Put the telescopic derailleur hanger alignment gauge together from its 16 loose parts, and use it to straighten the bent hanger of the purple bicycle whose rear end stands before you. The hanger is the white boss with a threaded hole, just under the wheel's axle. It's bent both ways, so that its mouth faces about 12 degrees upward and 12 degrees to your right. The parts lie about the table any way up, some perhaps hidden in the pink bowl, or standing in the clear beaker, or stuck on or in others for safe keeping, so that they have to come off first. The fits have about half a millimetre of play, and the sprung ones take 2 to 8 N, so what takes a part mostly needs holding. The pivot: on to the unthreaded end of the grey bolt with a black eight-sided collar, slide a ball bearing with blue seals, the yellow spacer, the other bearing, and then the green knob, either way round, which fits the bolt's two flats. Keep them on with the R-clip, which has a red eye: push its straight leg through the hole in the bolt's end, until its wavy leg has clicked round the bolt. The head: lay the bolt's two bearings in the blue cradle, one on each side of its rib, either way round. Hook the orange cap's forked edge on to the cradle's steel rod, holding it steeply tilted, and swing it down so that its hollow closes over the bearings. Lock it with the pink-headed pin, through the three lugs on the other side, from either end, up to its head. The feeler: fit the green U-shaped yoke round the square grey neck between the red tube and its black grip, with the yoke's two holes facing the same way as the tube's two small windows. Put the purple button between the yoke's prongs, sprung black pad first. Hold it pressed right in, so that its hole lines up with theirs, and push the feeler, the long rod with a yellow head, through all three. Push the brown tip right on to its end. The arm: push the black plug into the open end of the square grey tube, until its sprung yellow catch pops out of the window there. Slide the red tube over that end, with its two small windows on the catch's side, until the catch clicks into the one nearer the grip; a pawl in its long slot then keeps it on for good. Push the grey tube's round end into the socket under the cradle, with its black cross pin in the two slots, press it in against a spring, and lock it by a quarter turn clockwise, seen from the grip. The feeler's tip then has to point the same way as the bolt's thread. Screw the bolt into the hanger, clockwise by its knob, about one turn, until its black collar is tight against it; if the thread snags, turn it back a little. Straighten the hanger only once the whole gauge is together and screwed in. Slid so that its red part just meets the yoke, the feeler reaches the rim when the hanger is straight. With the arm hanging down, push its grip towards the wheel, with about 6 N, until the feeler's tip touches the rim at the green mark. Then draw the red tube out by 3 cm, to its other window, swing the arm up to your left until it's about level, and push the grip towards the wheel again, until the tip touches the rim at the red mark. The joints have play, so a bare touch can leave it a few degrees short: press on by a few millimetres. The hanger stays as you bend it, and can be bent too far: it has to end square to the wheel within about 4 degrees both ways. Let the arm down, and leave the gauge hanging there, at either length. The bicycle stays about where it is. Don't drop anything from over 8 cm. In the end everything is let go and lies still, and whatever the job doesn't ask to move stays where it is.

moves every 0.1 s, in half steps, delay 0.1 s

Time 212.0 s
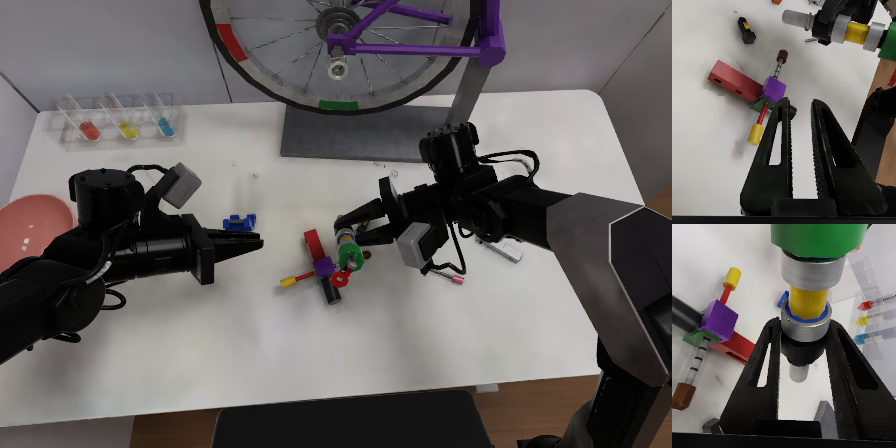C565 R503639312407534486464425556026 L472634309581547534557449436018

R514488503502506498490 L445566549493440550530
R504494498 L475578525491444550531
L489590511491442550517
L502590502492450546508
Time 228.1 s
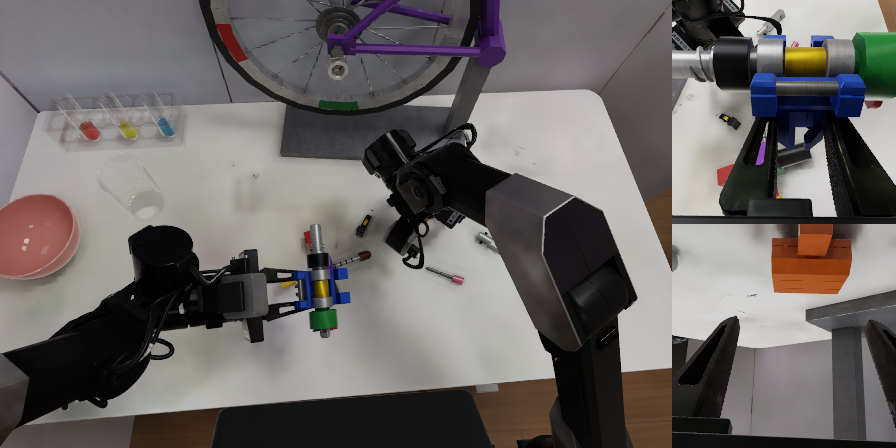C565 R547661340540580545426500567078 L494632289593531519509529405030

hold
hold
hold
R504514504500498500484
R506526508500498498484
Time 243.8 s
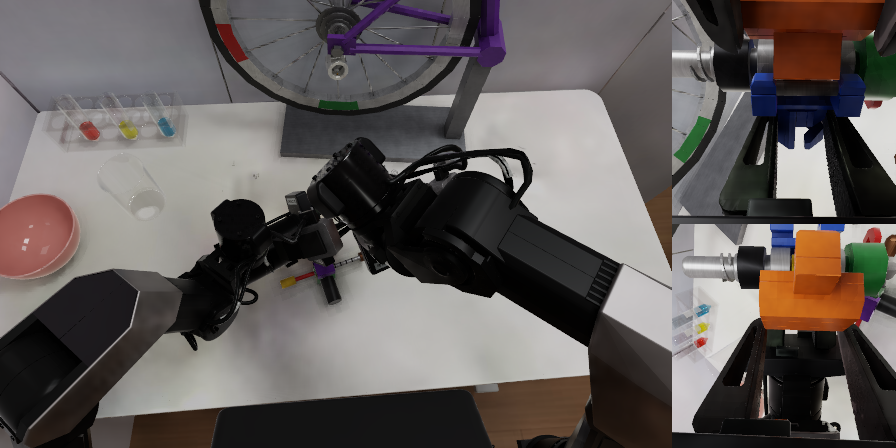C565 R508625313482581555536558427043 L509637323583514554537557427030

R486508499
R486510499
R488510499
R488510499
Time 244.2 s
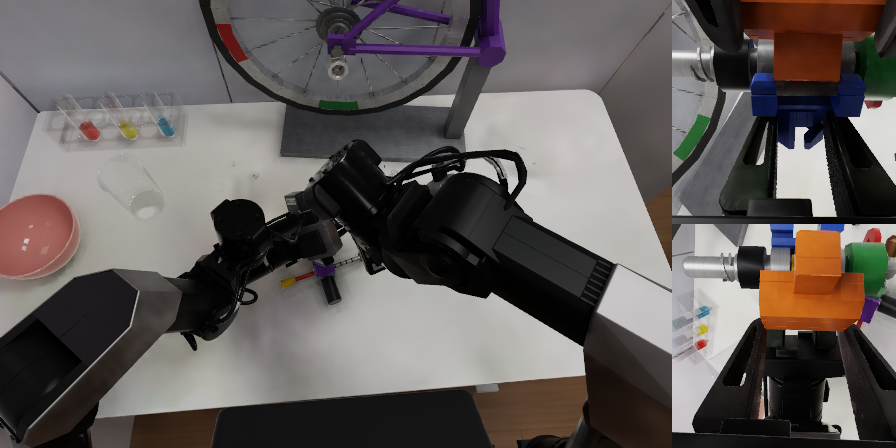C565 R507625313483581556536558427043 L509638323583515554537557427030

R488510497
R490510497
R490508497
R488506499
R488506499
R490508497
R492506498 L502496498
R492506498 L502496498
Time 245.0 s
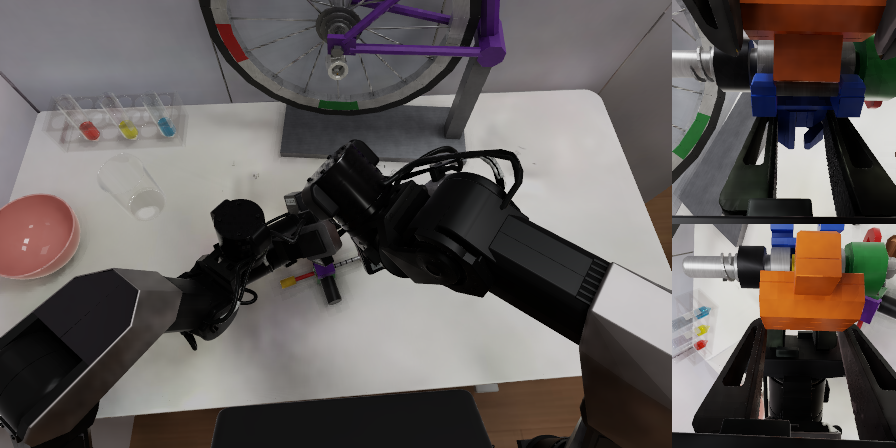C565 R507625313483581556536558427043 L508638323583515554537557427030

R492504498 L502496498
R492502498 L502496498
R492502498 L502496498
R492504498 L502498498
R492504498 L502498498
R492504498 L502498498
R494502500
R494502500
R494504500
R494504498
R494502500
R498500500
R502500500
R506498500500496502490
R510496501
R512494501498498500490
R512494503
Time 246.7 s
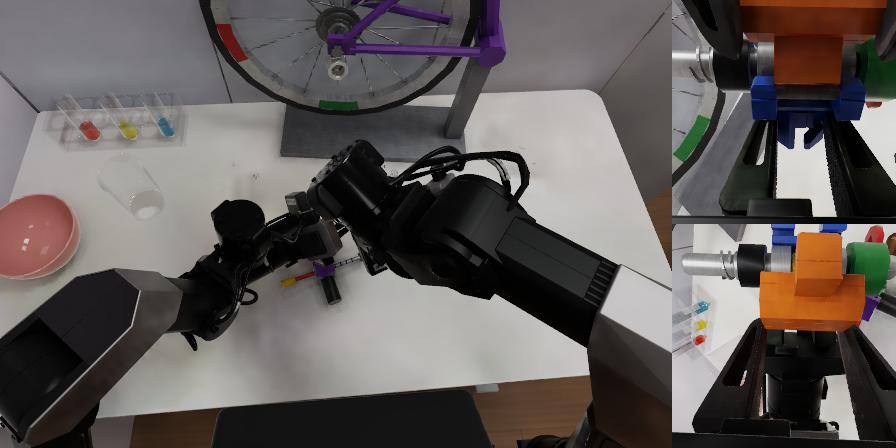C565 R507625312481581555537558427043 L509638323583514553537557427030

R510498503
R510500505 L496500504
R510498505 L496502504
R508496504 L496502504
R508496504 L496500504
R510498505 L496500504
R508498504 L496500504
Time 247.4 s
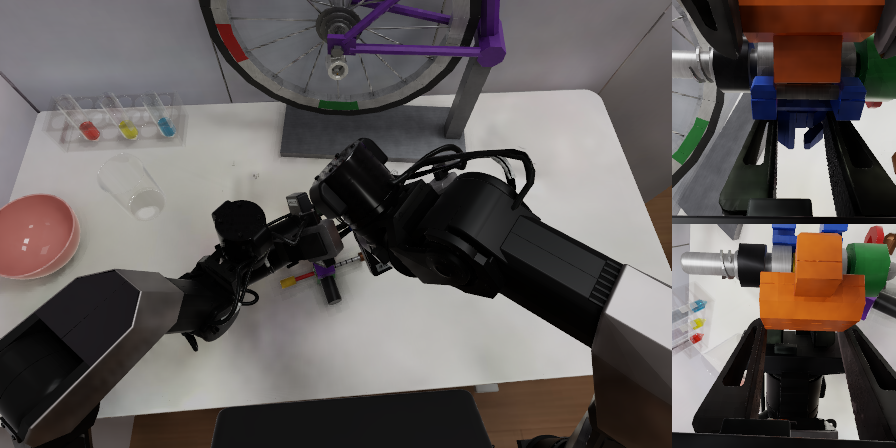C565 R507625312480582554538557427043 L509637322584514553537557427030

R506498502 L498500504
R504498500 L498500504
R504498500
R504498500 L496502502
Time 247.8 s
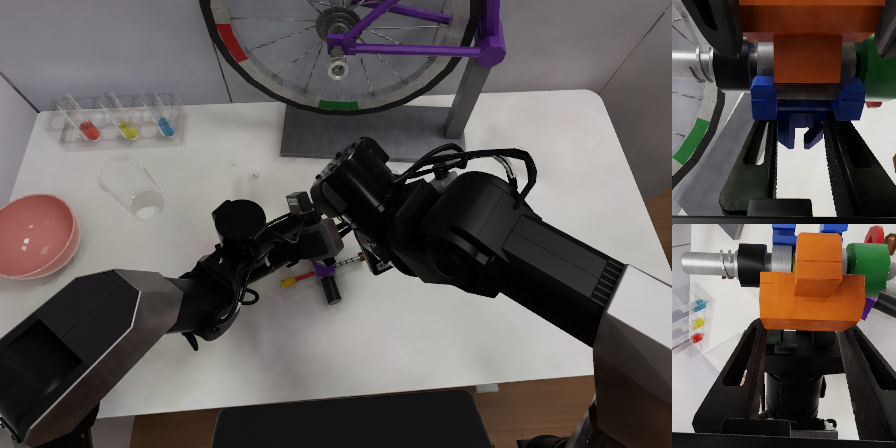C565 R508625312480582554538557427043 L509637322584514553537557427030

R504500500 L498502502
L498504502
L498504502
L498504502
R500500498 L498504500
R496502496502504500490 L498504500
R494500496 L498504500
R498502496 L498504500
L500506500
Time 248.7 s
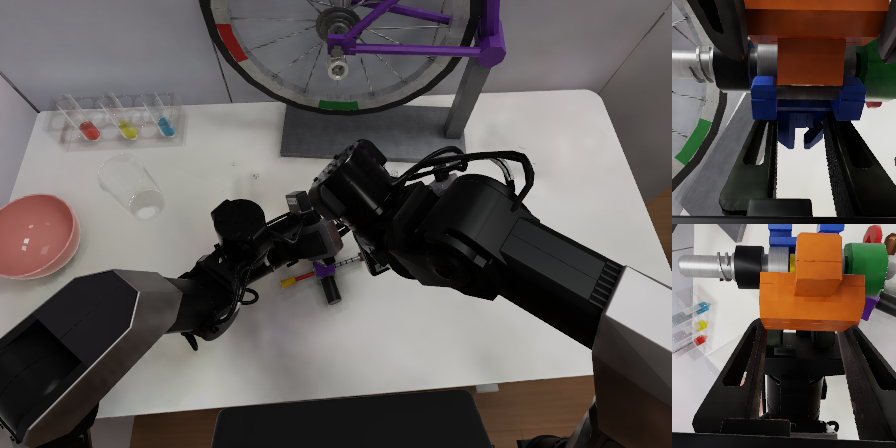C565 R507625312481581555536558427043 L509637323583514553537558427030

L500504500
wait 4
R500500500
R498500500
R494500502
R492502502
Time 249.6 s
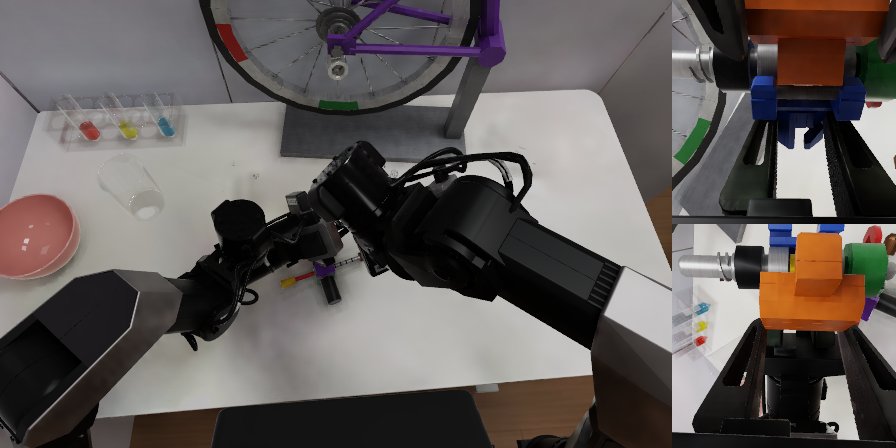C565 R507625312481581555536558427043 L509637322583514553537558427030

R490506499
R488508499
R488506499
R490506499
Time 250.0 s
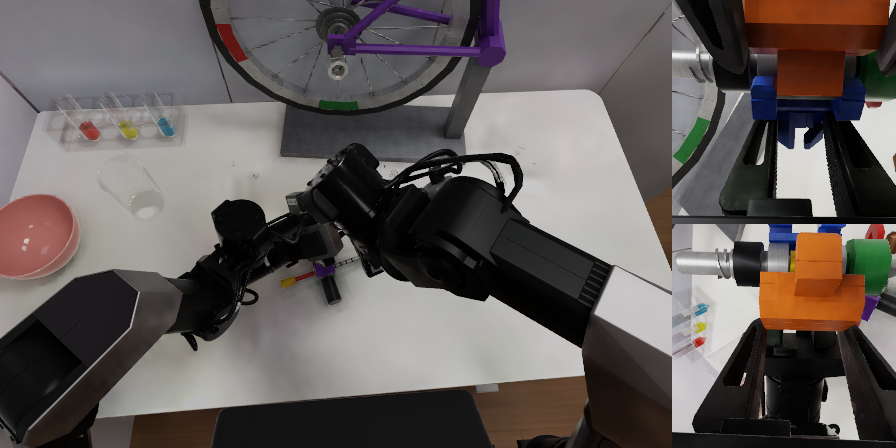C565 R506626312482581555536558427043 L509637322583514553537557427030

R492504500
R494502500
R494502500
R496502500
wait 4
R502500500495492510490
